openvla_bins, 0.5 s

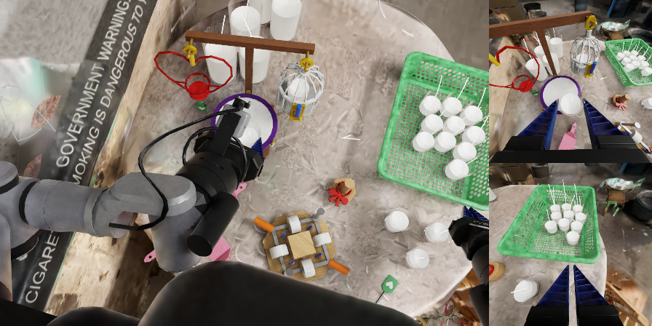R 472 99 817, 17 -51 85, 98 21 -7, 11. L 4 -54 747, 37 -51 78, 89 43 -14, 50. Camera 914, 0 -32 -95

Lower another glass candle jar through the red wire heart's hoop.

128 128 128 128 128 128 26 95 105 135 128 120 105 95
